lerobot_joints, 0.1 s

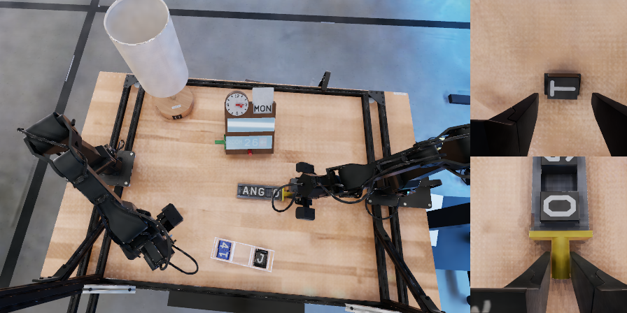R joints 11 91 30 1 6 10, -44 -146 16, 0 50 -86, 100 -1 0, 14. L joints -45 98 56 -47 0 1, -201 266 47, 0 0 -100, -69 73 1, 45. Camera -241 29 905, 34 2 -94, 7 -100 0
{"right_j1.pos": 11.2, "right_j2.pos": 91.2, "right_j3.pos": 30.5, "right_j4.pos": 0.8, "right_j5.pos": 5.7, "right_j6.pos": 10.1, "right_grip.pos": 17, "left_j1.pos": -45.1, "left_j2.pos": 98.0, "left_j3.pos": 55.9, "left_j4.pos": -47.2, "left_j5.pos": 0.0, "left_j6.pos": 0.6, "left_grip.pos": 56}

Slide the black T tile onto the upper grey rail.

{"right_j1.pos": 11.2, "right_j2.pos": 91.2, "right_j3.pos": 30.5, "right_j4.pos": 0.8, "right_j5.pos": 5.7, "right_j6.pos": 10.1, "right_grip.pos": 0, "left_j1.pos": -45.1, "left_j2.pos": 100.1, "left_j3.pos": 53.8, "left_j4.pos": -43.0, "left_j5.pos": 0.0, "left_j6.pos": 1.3, "left_grip.pos": 58}
